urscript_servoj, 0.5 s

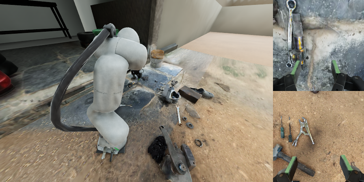R joints -9 -58 -30 -150 -12 121 -27, 302 -493 403, 46 0 -89, 1 -100 0, 90. L joints 50 21 28 -109 -12 129 35, 148 870 179, 0 3 -100, 77 -63 -2, 70. Camera 151 81 714, 0 73 -69, 100 0 0
servoj([-0.1620, -1.0070, -0.5186, -2.6239, -0.2150, 2.1036, -0.4657]) # right
rq_move(1) # right
servoj([0.8810, 0.3586, 0.4859, -1.9057, -0.2065, 2.2479, 0.6170]) # left
rq_move(59) # left

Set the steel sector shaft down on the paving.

servoj([0.9704, 0.4992, 0.4792, -1.7597, -0.2731, 2.1908, 0.7057]) # left
rq_move(58) # left
